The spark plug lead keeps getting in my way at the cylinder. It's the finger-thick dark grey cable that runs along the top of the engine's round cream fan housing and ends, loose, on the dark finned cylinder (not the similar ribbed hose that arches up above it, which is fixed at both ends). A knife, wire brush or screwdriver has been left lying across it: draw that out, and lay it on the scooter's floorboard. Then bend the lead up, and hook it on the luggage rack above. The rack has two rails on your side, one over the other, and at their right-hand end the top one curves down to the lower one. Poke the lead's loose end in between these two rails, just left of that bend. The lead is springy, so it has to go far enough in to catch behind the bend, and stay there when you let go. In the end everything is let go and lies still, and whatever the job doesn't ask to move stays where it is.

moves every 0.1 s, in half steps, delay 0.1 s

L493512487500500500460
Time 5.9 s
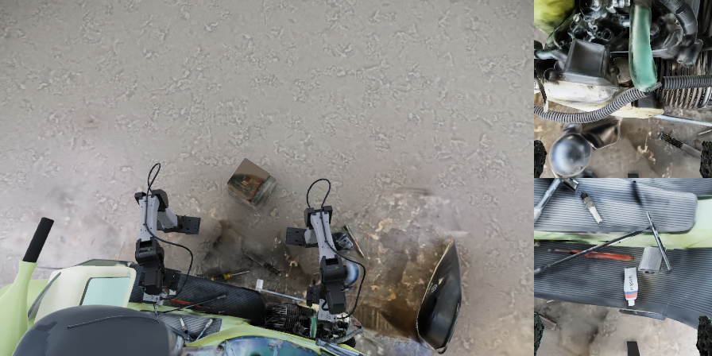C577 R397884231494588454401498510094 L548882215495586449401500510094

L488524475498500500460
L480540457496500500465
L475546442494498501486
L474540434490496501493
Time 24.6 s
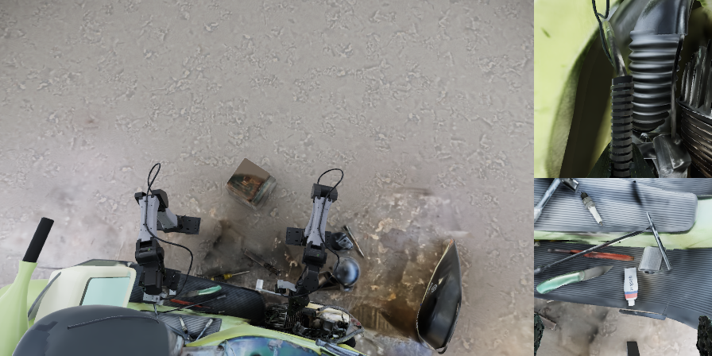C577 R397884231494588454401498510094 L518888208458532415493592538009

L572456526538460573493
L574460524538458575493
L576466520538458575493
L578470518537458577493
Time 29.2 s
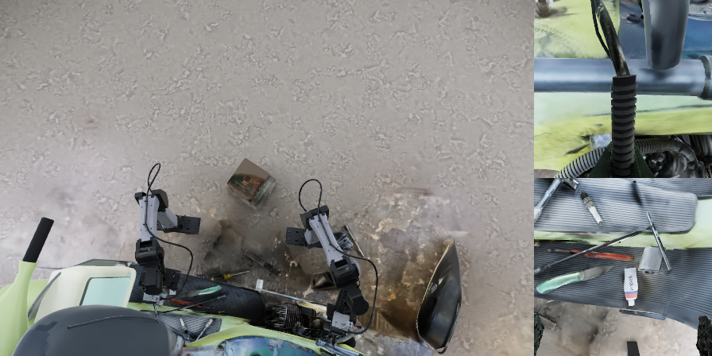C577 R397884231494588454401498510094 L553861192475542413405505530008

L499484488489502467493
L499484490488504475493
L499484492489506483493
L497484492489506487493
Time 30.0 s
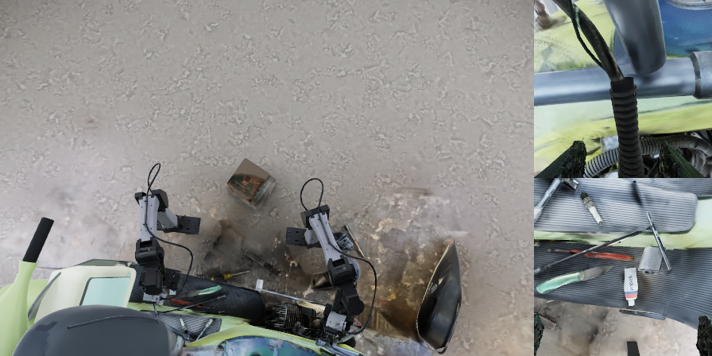C577 R397884231494588454401498510094 L553860192480543412407519531048

L503498488
L503502490
L503506492
L501508494
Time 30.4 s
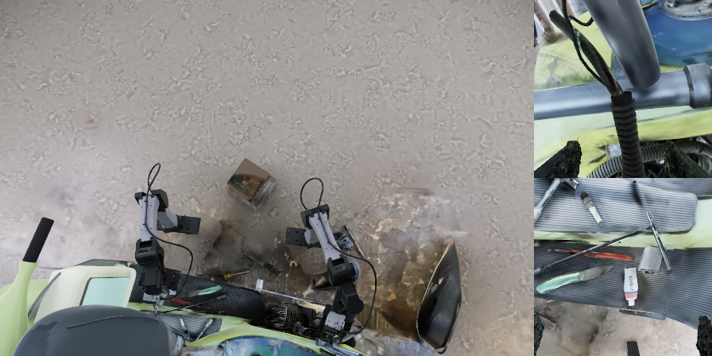C577 R397884231494588454401498510094 L553858191481541411408524531052

L501510494
L501510494
L502510496
L502508496
L500504500
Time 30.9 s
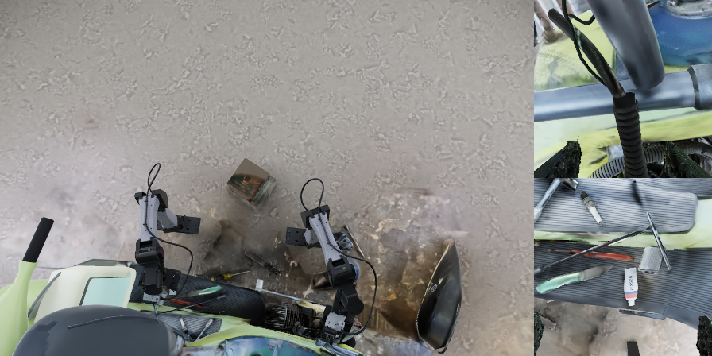C577 R397884231494588454401498510094 L553859190481541411408524531052

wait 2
L502498522
L506494542
L508490572
L507486602
L500488614
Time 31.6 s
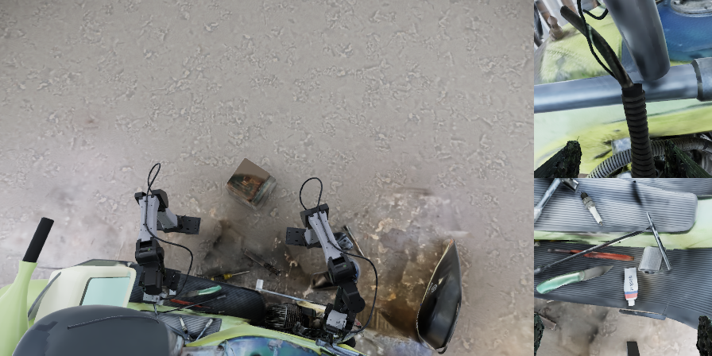C577 R397884231494588454401498510094 L555857194483540410407525529052

L491498611506506503500
L485512588509510507500
L486520569511510507500
L482520548511510507500
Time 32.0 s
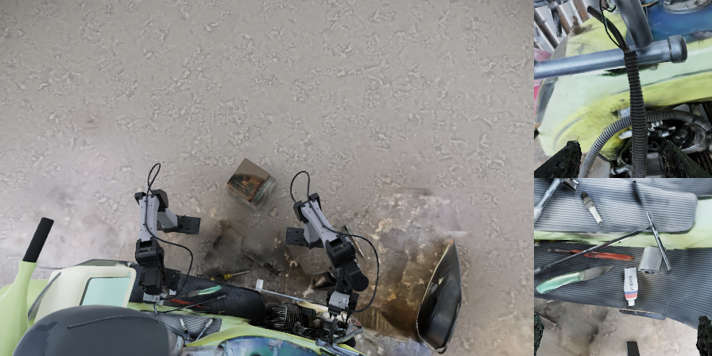C577 R397884231494588454401498510094 L557853208485538409407527526052

L481518534509510507500
L480512526507508507500
L484508523504506506500
L486508521504504506500
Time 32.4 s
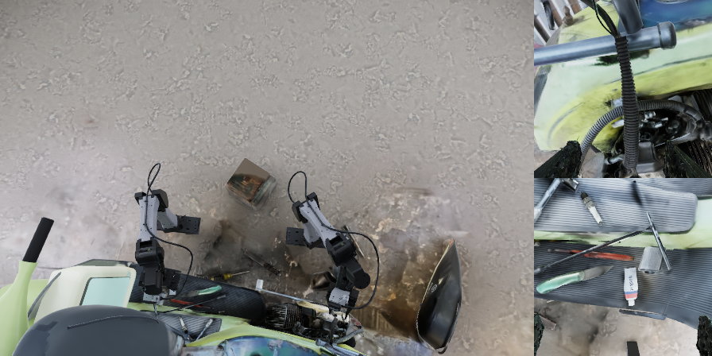C577 R397884231494588454401498510094 L557854210483540410408525529052

L486506521504504506500
L487504517502504504500
L491504513
L495502506
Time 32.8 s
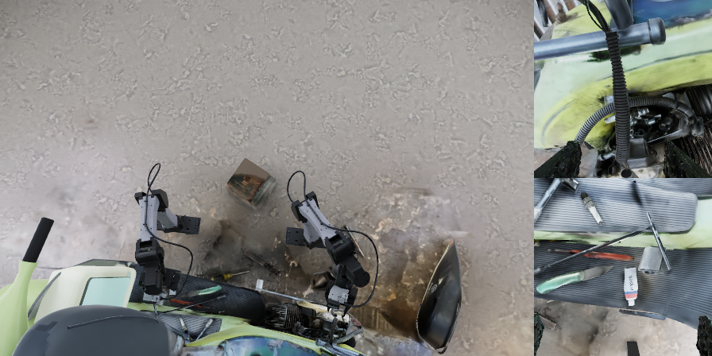C577 R397884231494588454401498510094 L555855212481541411408523531052

L498504502
L502506498
L502504496
L502504496
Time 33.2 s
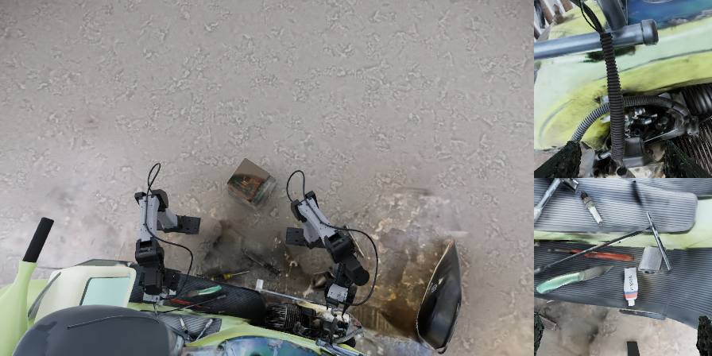C577 R397884231494588454401498510094 L555855213480540411408523531052

L504504496
L504504498
L504504498
L504504498
L502504498
L502504498
L502504498
L502502498
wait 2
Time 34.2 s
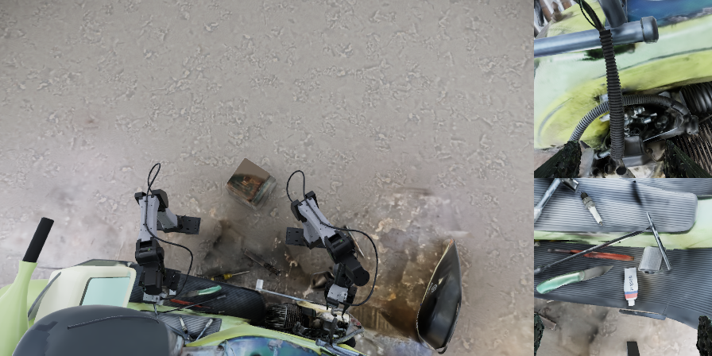C577 R397884231494588454401498510094 L555855213480541411408523531052

hold
hold
hold
hold
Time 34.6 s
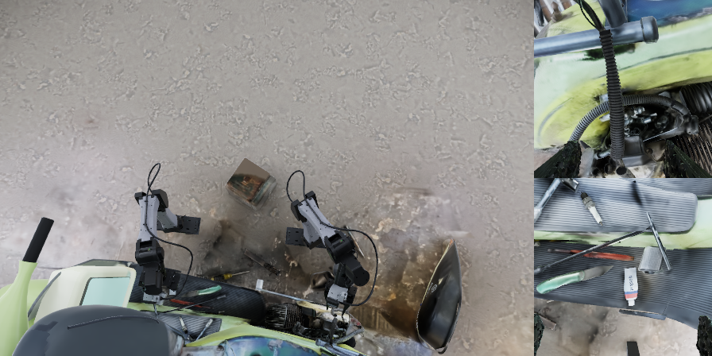C577 R397884231494588454401498510094 L555855213480541411408523531052

hold
hold
hold
hold
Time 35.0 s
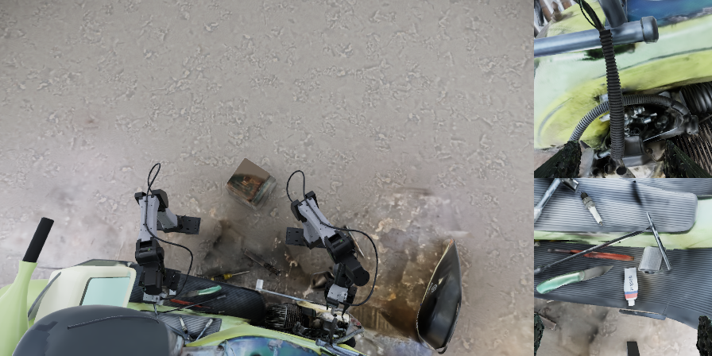C577 R397884231494588454401498510094 L555855213480541411408523531052

done
